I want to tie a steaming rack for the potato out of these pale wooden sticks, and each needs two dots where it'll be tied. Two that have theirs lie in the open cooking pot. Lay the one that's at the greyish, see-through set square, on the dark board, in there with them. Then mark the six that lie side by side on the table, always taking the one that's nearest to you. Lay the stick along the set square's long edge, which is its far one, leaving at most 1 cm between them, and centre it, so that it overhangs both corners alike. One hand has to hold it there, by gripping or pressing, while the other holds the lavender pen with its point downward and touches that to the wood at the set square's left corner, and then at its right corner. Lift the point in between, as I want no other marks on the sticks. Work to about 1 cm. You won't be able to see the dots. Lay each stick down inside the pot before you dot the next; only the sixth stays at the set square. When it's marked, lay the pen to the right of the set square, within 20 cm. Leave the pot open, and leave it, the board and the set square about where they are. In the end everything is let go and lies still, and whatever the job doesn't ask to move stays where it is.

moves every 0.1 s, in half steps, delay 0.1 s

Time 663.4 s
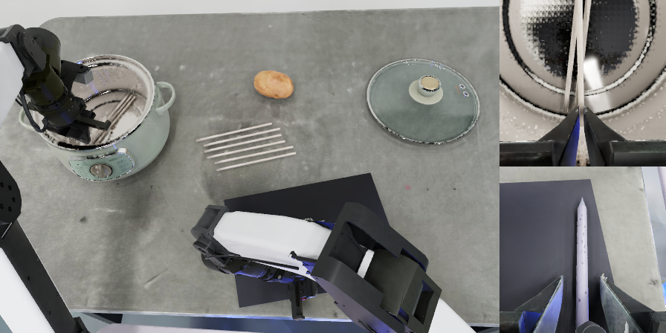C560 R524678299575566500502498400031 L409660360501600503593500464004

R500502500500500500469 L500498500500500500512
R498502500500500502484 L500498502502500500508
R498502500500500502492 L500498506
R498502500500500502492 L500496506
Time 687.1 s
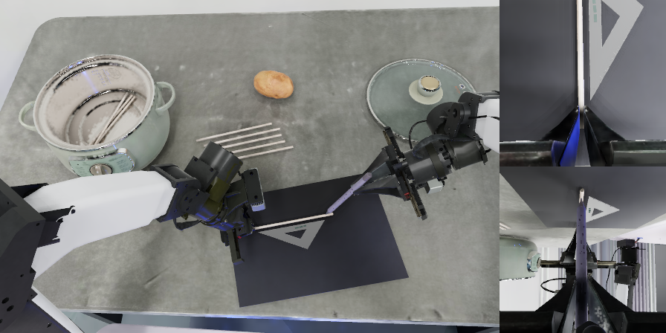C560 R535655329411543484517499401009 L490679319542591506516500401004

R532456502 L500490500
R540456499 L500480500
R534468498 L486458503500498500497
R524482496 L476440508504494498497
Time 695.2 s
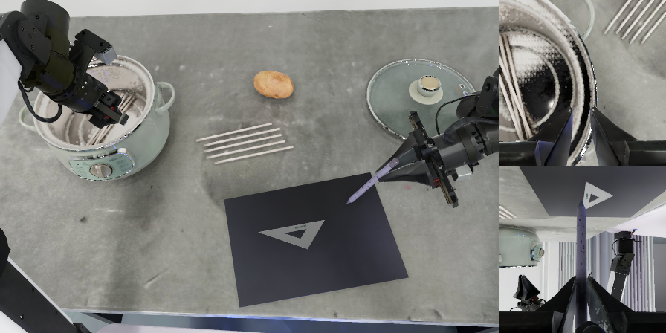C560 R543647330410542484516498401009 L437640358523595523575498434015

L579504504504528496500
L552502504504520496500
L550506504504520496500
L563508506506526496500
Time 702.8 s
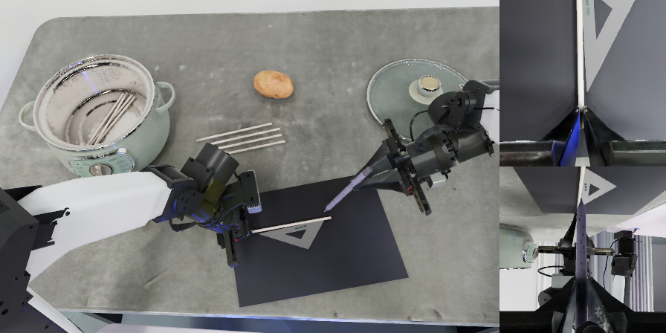C560 R529649326411542483518498402009 L489679318542591504515497401004

R452504503 L509494513506498496497
R440508498 L507494512506498498497
R423508495 L507496512
R450504504 L505496512
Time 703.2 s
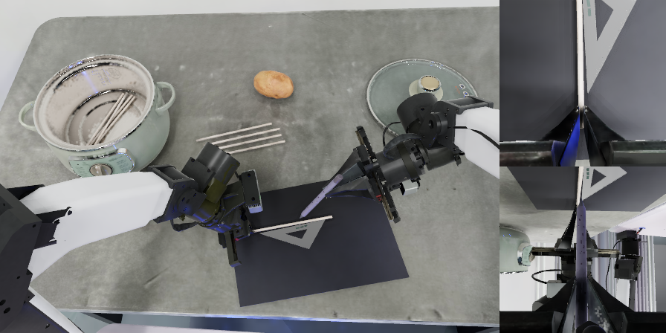C560 R518651324411542483518498402009 L490679318543590505515498401004

R456504505 L505498510504500500497
R456506503 L505498510
R452506501 L505498510
R462506505 L503498508504500502497
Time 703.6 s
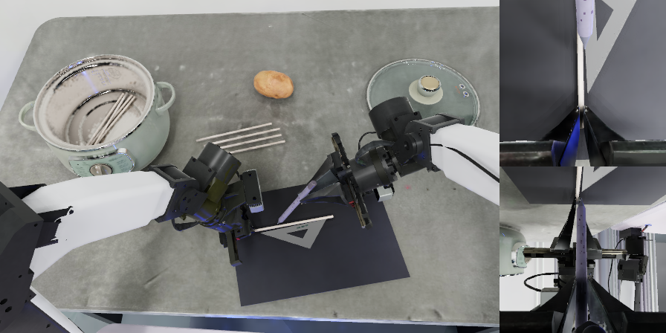C560 R509652323411542482518497402009 L490679318543590504515498401004

R470504504 L503500508
R478504506 L501500508
R482506507 L501498508
R486508507 L501498508
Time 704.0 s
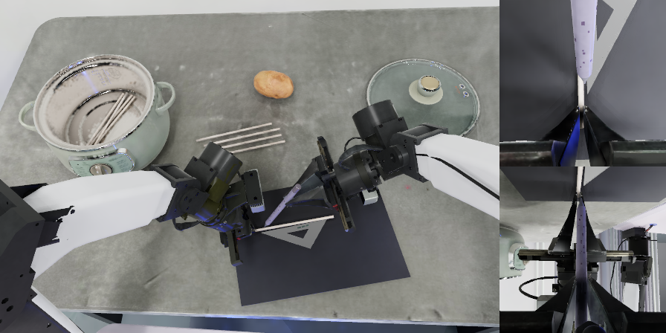C560 R505653322411542483518497402009 L490679318542591504515498401004

R486510505 L501498508
R486512505 L501498508
R490510507 L501500508
R497510508 L501500508
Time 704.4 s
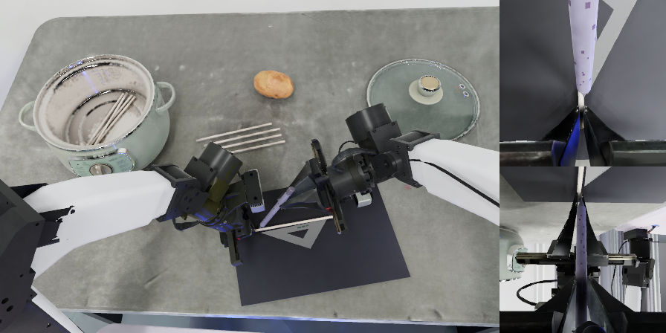C560 R503654322411542483518497402009 L490679318542591504515498401004

R499510508 L501498508
R499510508 L501498508
R499506508 L501498508
R501504508 L501498508
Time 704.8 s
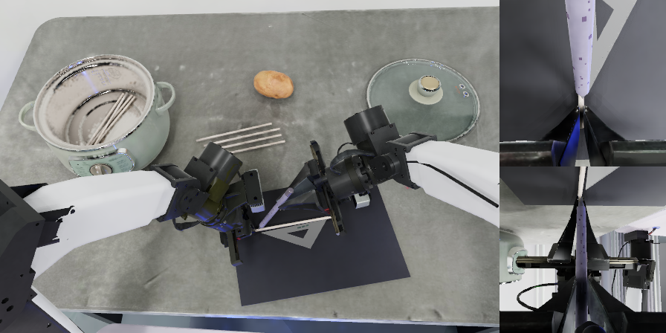C560 R503655322411542483517497402009 L490679318542591504515498401004

R500502506 L501500508
R500502506 L501498508
R500502506 L501498508
R500502504 L501498508
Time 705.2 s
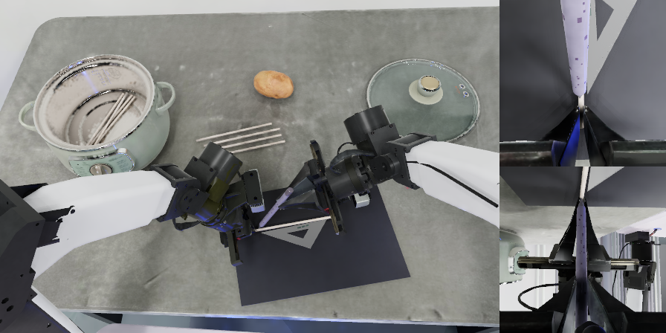C560 R503655323411542484517498401009 L490679318542591504515498401004

L501498508
L500500506
L500500506
L501498508
R500492500 L500496504502498500497
R500484500 L500496498500500500497
R500478500 L498490498500500498497
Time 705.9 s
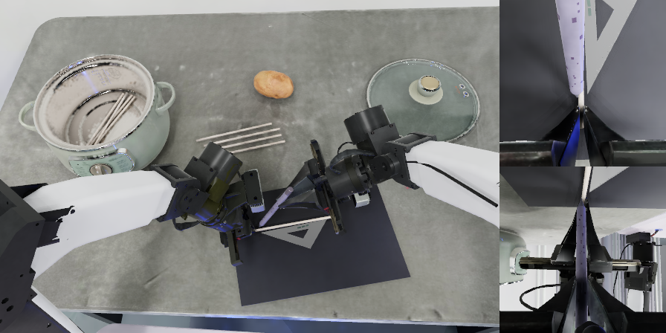C560 R503655323411542484517498401009 L490679318542591504515498401004

R500476500 L500484500500500496497
R504484498 L507482508504496494497
R508492497 L517480519510494493497
R506500498 L518484521510496493497
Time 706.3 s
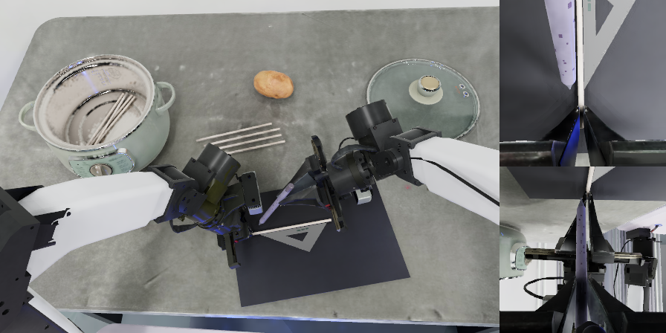C560 R503652323411543484516497401009 L489679317541591503516496401004

R502502498 L515488519510498493497
R500504498 L511492517508498495497
R500506500 L511494515508498495497
R500508498 L511494513506498498497
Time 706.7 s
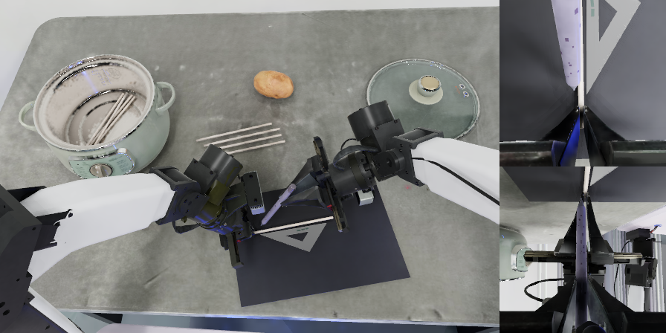C560 R504653323411543484516497401009 L490679317542591505517497401004

R500508498 L509496511
R500506500 L507496512
R500506500 L505496510504500502497
R500504500 L505496510
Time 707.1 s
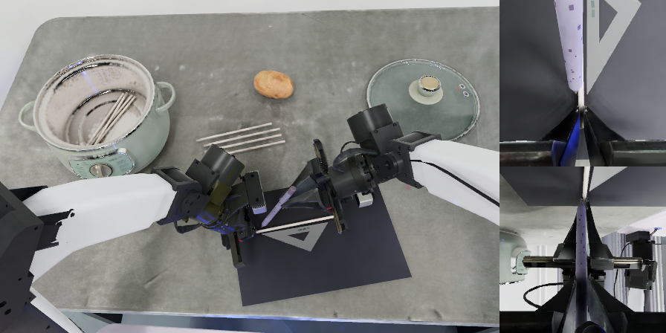C560 R504655323411543484516497401009 L491679318542591505517498401004

R498502500 L503498510
R498500500 L503496510
L503496510
L503496510
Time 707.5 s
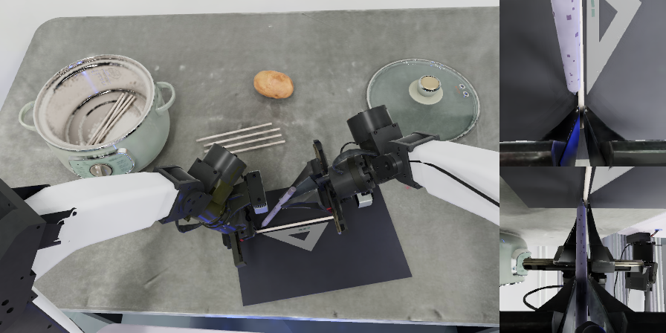C560 R504655323411543484516497401009 L491679318541591505517498401004

L503496510
L503496510
L503496510
L503496510
L503496508
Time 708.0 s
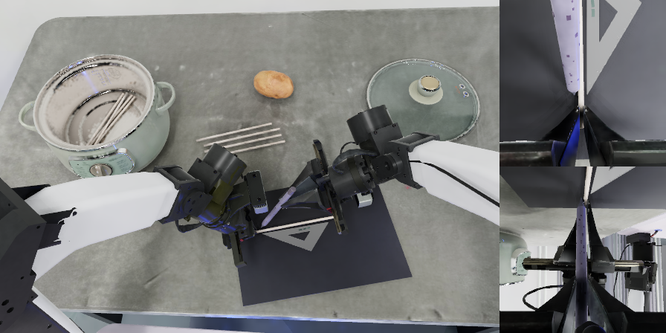C560 R504655323411543484516498401009 L491679318541591505517498401004

L503498508
L503498508
L502498504
hold
hold
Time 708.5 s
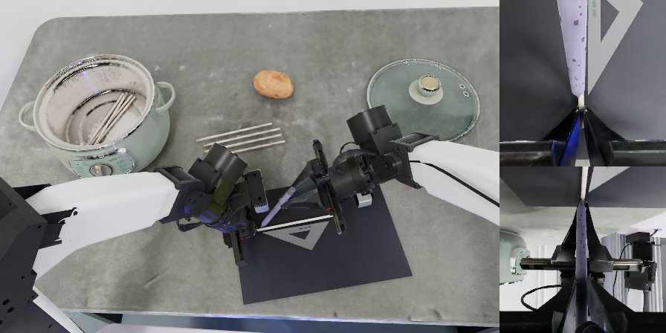C560 R504655323411542484516498401009 L491679318541591506517499401004

hold
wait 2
R502492500 L500494500500500498497
R506484500 L500492500
R508480499 L500486500500500496497
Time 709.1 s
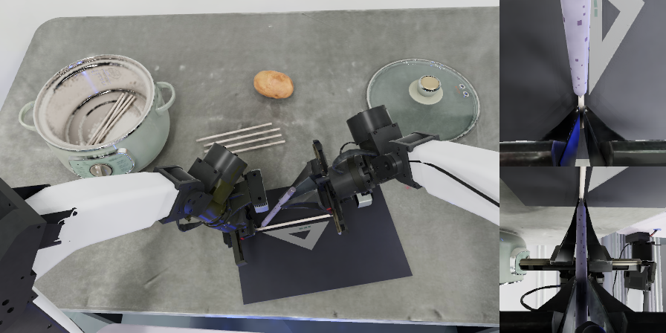C560 R504655323411542484517498401009 L491679319541591507517500401004

R512480503 L502484498
R510488503 L508488499500504496497
R508494501 L514492501500506496497
R502498500 L514496501500506496497
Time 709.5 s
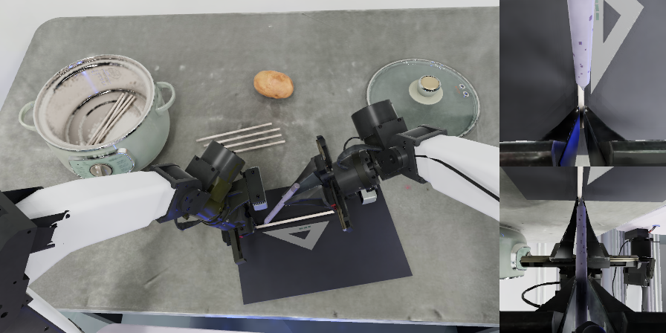C560 R505652323411542484517498401009 L492677320542591508517501401004

R500500500 L510500497498504496497
R500504500 L506502496
R498506500 L506502498
R498508500 L504504498
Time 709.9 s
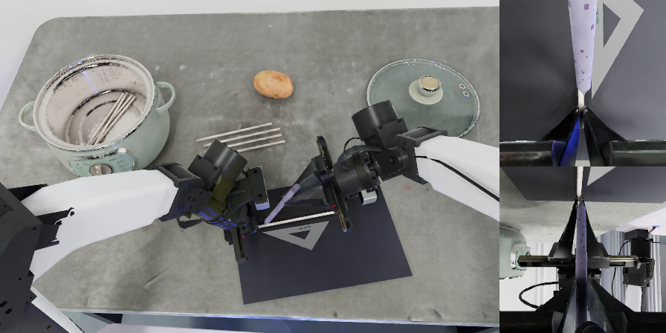C560 R505653323411542484517499401009 L492678320542590507516500401004

R498510500 L504504498498504498497
R500508500 L504502498
R500508500 L504500498498502500497
R500508500 L504498498
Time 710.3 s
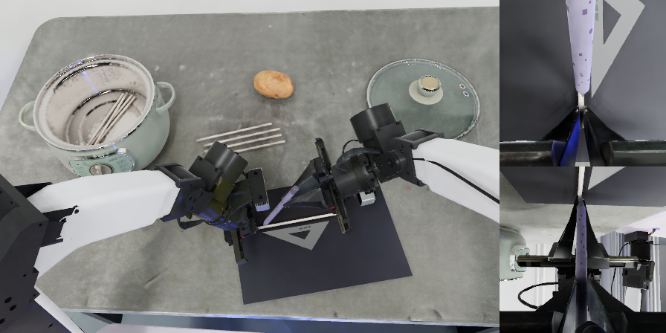C560 R505654323411542484517499402009 L492679319541591507515500401004

R500508500 L504500498
L504500498
L504498498
L504498498
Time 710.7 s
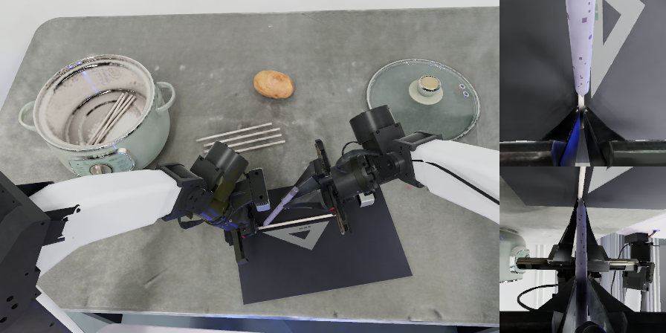C560 R505655323411542484517499402009 L492679319541591506515500401004

hold
hold
hold
hold
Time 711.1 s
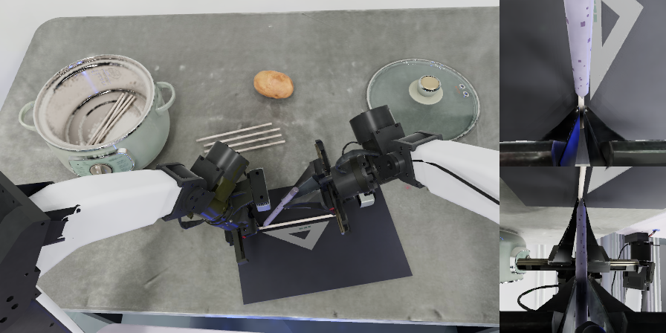C560 R505655323411542484517498401009 L492679319542591506515500401004

hold
R504498502
R506498502
R506498502 L500500500500500502497
R502498502
R502496502
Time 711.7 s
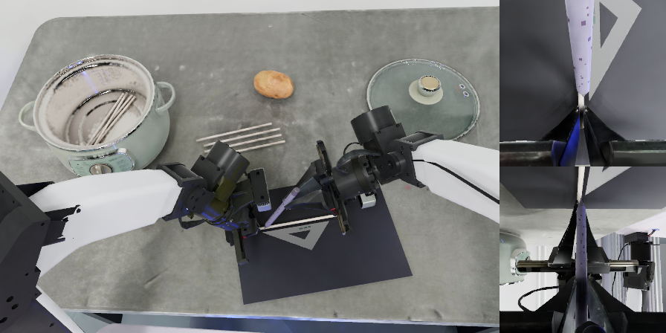C560 R505656323411542484516497401009 L493679319542591506514499401004

R502498502 L496502502
R502498504 L498502502
hold
hold
hold
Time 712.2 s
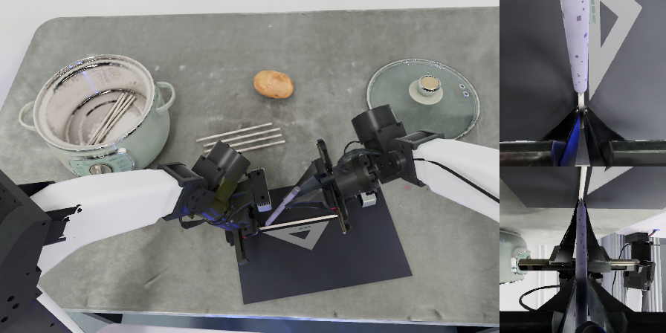C560 R505655323411542484517498401009 L492679319541591506515500401004

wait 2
R498500500
R498502500
hold
R500504500
R500504500
R500504500
hold
R500504500
R500504500
R500504498
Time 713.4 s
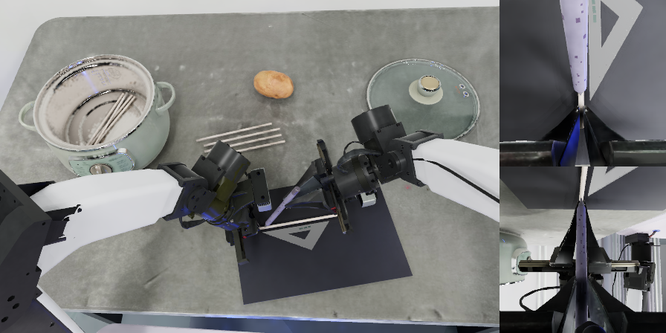C560 R505656323411542484517498401009 L492679319541591506515500401004

R500504498
hold
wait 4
R500504498
R500504498
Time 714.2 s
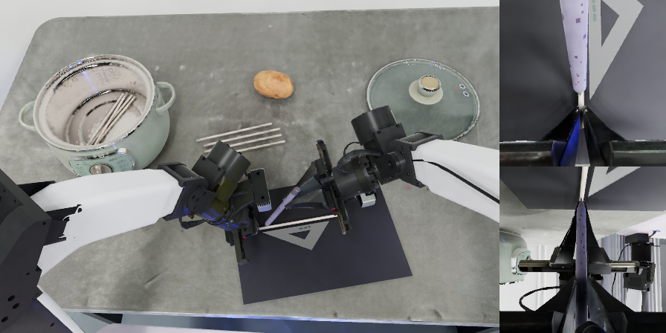C560 R505656323411542484517498401009 L492679319541591506515500401004

R500506500
R500506500
R500506500
R502506500
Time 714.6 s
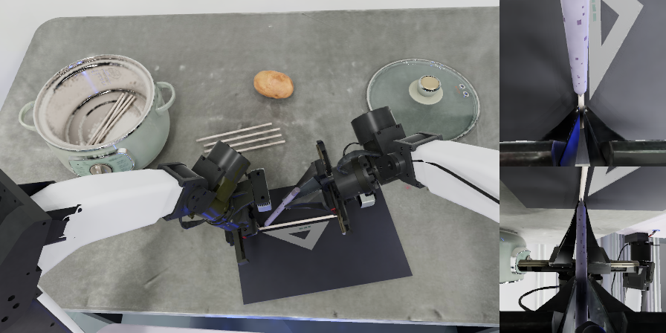C560 R505656323410541484517498401009 L492679319541591506515500401004

R502506500
R502506500
R502506500
R502504500
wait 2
R500492502
R500480500
R506472502
R512468503
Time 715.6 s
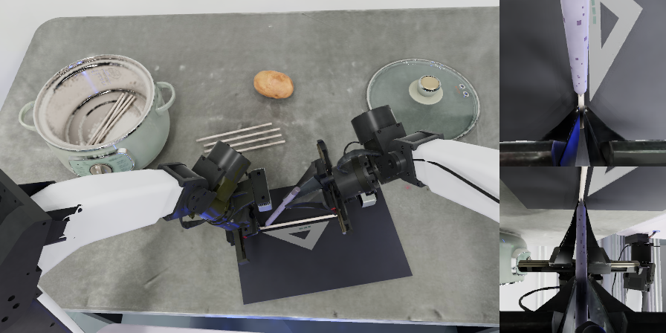C560 R506655323412544484516497401009 L493679319542591506515500401004

R539470507 L496502498
R561474510502500506491 L496502498
R556478504501498508491 L496502498
R556480504503496508491 L496502498
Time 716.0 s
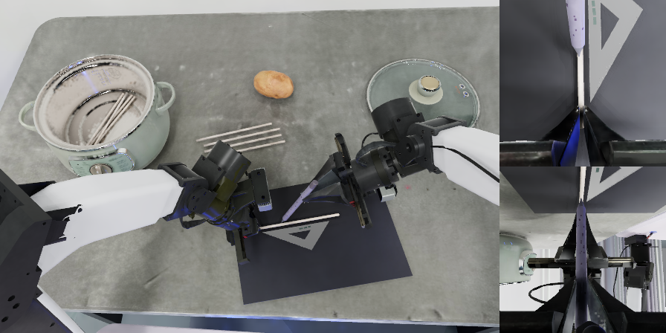C560 R516653325412545486514496401009 L493679319541591506515500401004

R563480506503496508491
R567484507503498508491
R540484503503498508491
R530486502503498508491
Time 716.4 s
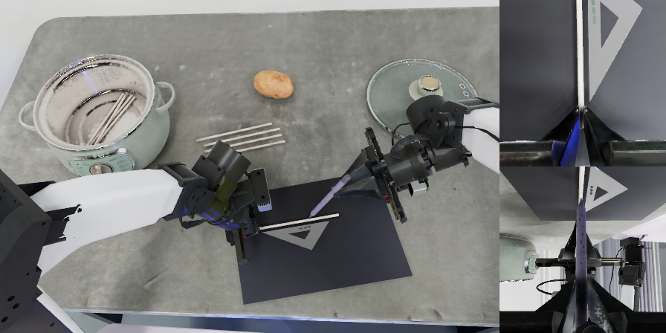C560 R528653326412545485515497401009 L493679319541591506515500401004

R530486506503498508491
R535488508503500508491
R526490504503500508491
R520490505502500506491
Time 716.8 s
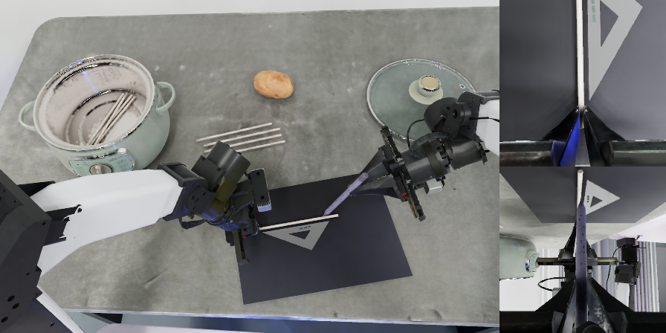C560 R534653327411544485516497401009 L492679319541591506515500401004

R512488503
R506492504
R504498504
R504502506
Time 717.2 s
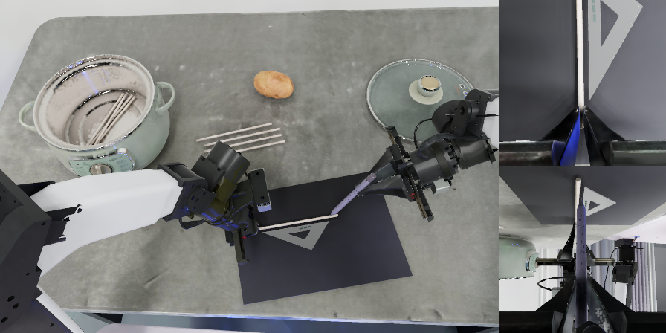C560 R536654327412544484516498401009 L492679319541591506515500401004

R504500506
R502498504
R498496504
R498496504
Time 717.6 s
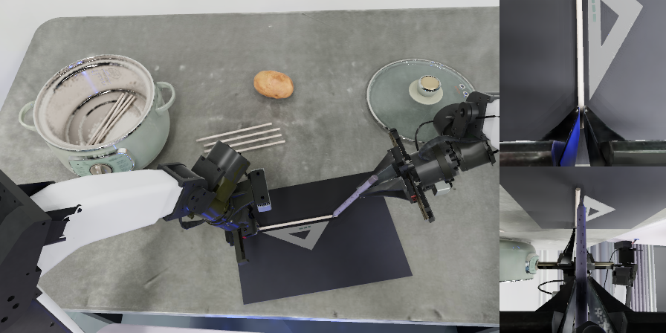C560 R537656327412544484516497401009 L492679319541591506515500401004

R498494506
R498492504
R498490504
R498490504
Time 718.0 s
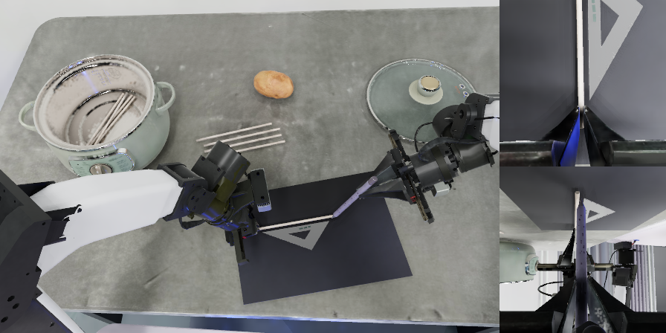C560 R537657327412544484517497401009 L492679319541591506515500401004

R498490506
R498490506
R496490506
R496490504
R498494502
R498496502
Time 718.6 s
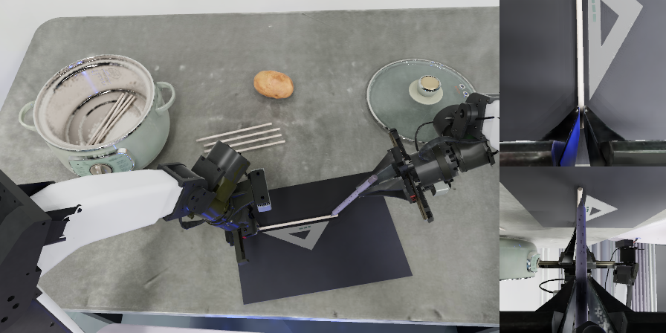C560 R537656327411542485516498401009 L492679319541591506515500401004

hold
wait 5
R500500502
R500502502
hold
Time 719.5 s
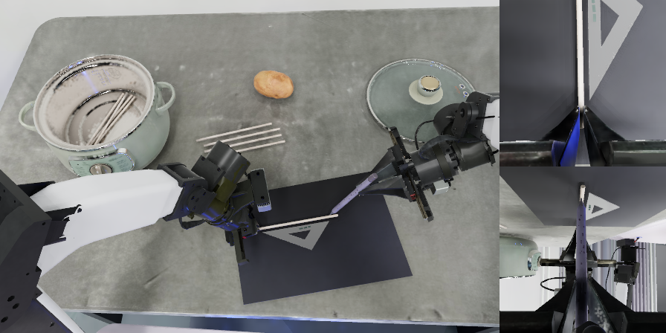C560 R537655328410542485516499401009 L492679319541591506515500401004

R500504498
R500506498
R500506500
R500504500
hold
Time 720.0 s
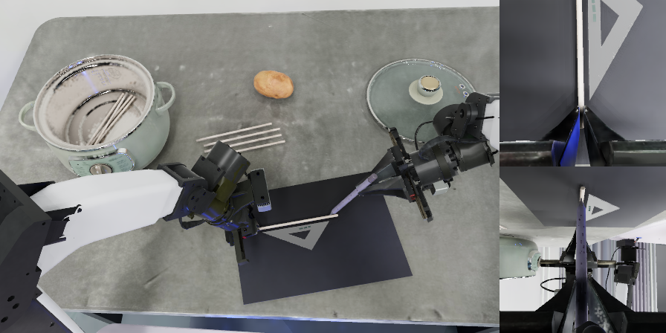C560 R537656328410542485516499401009 L492679319541591506515500401004

R500504500
R500504500
R500504500
hold
R500504500
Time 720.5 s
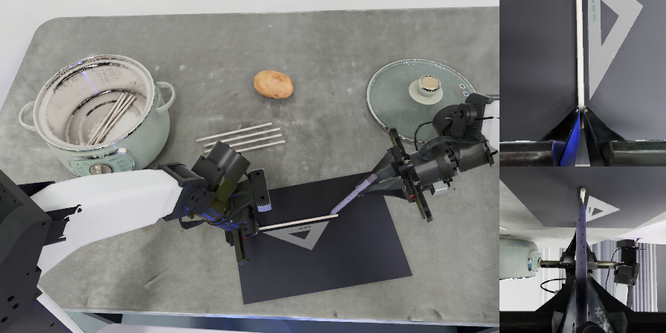C560 R537656328410542485516499401009 L492679319541591506515500401004

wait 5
R500502498
R502502496
R502502498
hold
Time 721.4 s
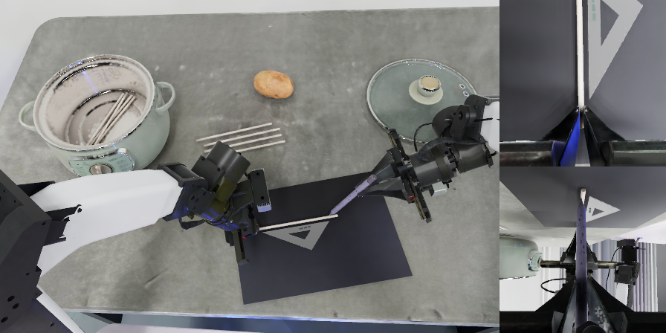C560 R536656328410541485515499401009 L492679319541591506515500401004

R502504498
R502504498
R502504498
R502504498
R502504498
R502504498
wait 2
R500494500
R500484500
R508472501
R516464503
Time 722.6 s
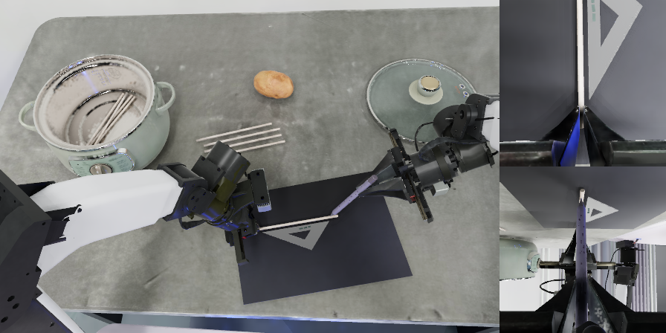C560 R537655327411544484516498401009 L492679319541591506515500401004

R531454508 L500490500
R541450509 L500480500
R535464508 L482460499498496502497
R522480502 L466446498498492504497
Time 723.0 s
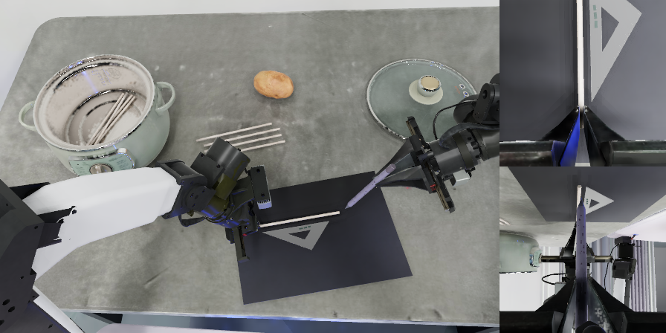C560 R545649329411544485516498401009 L492675320541591507515500401004

R508488503 L452442503498490504497
R500490504 L446448506496488504497
R496492506 L444450508496488504497
R496492506 L464468503496494502497
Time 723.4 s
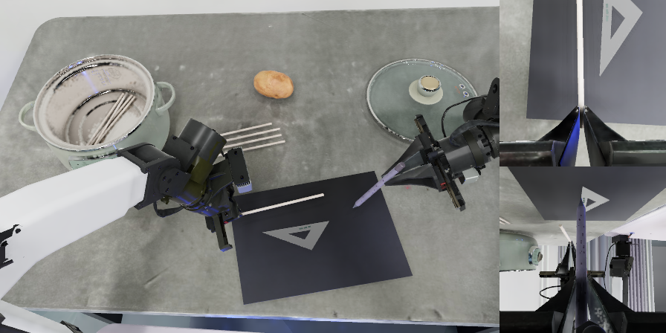C560 R546648328411544484517498401009 L483663322540591510524500403004

R496492506 L462468505496490502497
R496492506 L453462509496482502497
R496492504 L445450516498478502497
R498494504 L461468509498484502497
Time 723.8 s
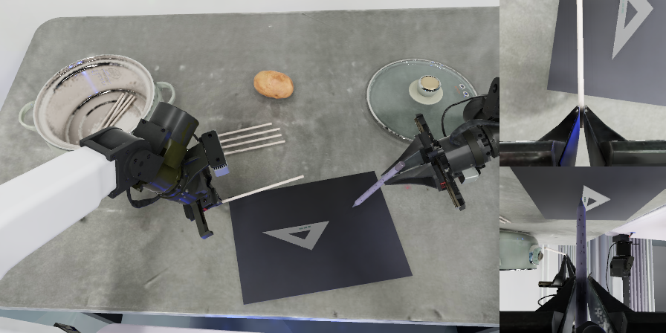C560 R546648329411543485516498401009 L475655325538591514534500406004

R498496502 L459472509496484502497
L449466516496482502497
L441456522498478502497
L459470511496486502497
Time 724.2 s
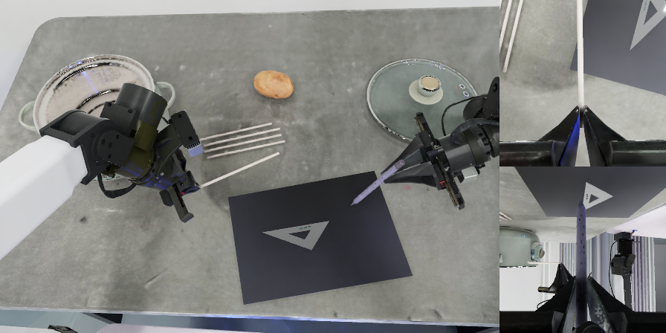C560 R546647329410542485516499401009 L466648329536592518545500411004

L457478513496486502497
L445476520496482502497
L438472527498480500497
L459482515498488500497
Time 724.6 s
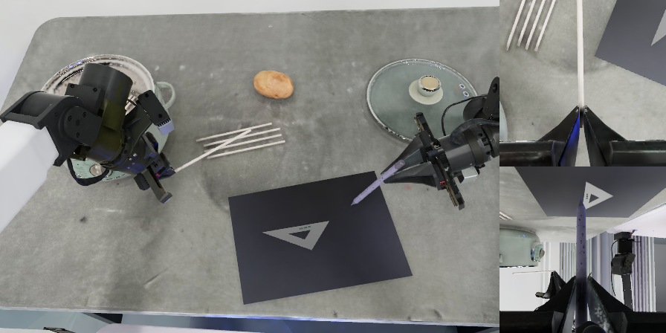C560 R546647329410542485516499401009 L455643334532592522556500417004

L459488517496486500497
L448486524496478500497
L442484528498474500497
L440488530498474502497
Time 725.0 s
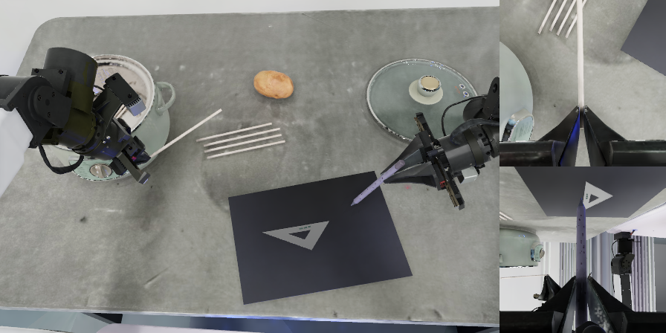C560 R546647329410542485516498401009 L446640339529592526567500425004

L436494533496474502497
L434496535496472502497
L459498519496482500497
L459498521498482500497
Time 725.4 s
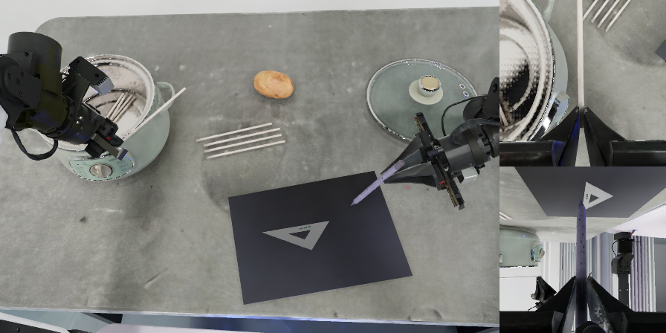C560 R546647329410542485516499401009 L435638345524592530578500437004

L446500528496476500497
L438500535496472502497
L438504535496466502497
L436506535498462502497
